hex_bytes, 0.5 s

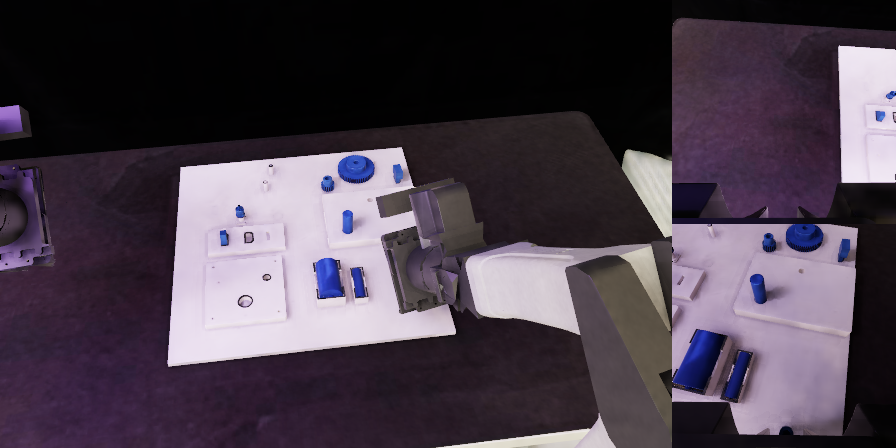R 94 689 506, -23 72 65, 94 0 33, 29. L -340 538 444, -14 77 62, 98 0 21, 25. Camera 731, -1 73 68, 100 1 0

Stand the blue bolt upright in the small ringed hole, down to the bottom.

7FD7FC8038008008009D5800800800800800800A92
